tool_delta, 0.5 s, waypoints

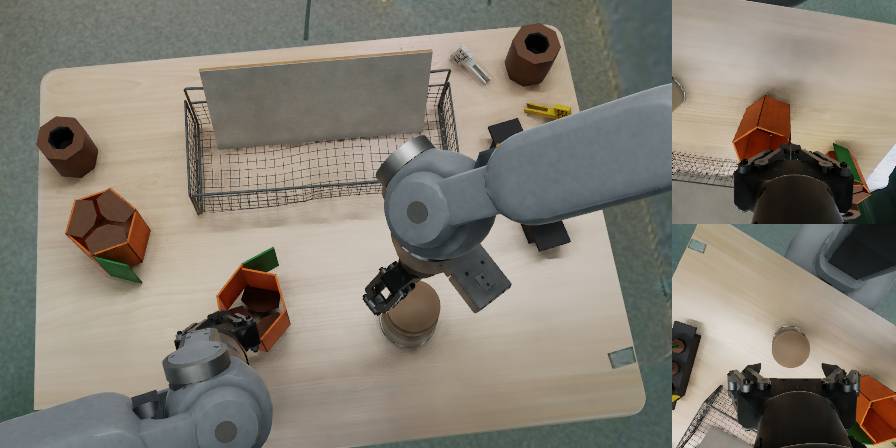R 90 950 251, -2 100 0, -81 -1 -59, 90. L -142 981 223, -10 87 49, -98 1 -22, 2. Camera 1077, 0 94 33, 100 0 0

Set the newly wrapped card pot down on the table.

R506502510501501500499 L504500508500500500498
